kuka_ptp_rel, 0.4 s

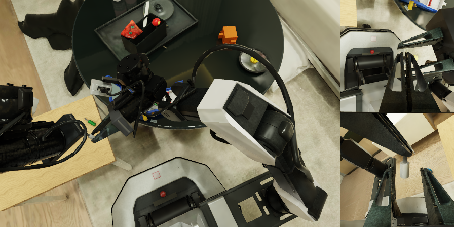R joints 35 133 -87 -18 68 17, 332 82 264, -25 95 -16, 73 8 -68, 28. L joints -29 112 -101 53 -15 -43, 340 103 286, 24 -42 -88, 15 -88 46, 4. Camera 157 -33 742, 31 -13 -94, -39 -92 0

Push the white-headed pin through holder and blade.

R: PTP_REL {A1 0.03, A2 0.05, A3 -0.26, A4 0.65, A5 0.07, A6 -0.08}
R: GRIP(0.0)
L: PTP_REL {A1 0.14, A2 0.06, A3 -0.09, A4 0.21, A5 -0.32, A6 0.26}
L: GRIP(0.0)
